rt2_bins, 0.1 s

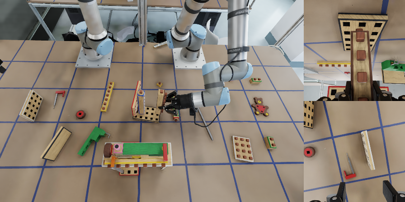R 459 -587 344, 0 0 -100, -16 -99 -1, 59. L 507 109 139, -12 -86 -50, 99 -12 -3, 32. Camera 869 24 809, -50 5 -87, 2 100 4

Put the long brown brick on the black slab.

0 128 128 128 128 128 128 85 128 128 127 128 127 127 255
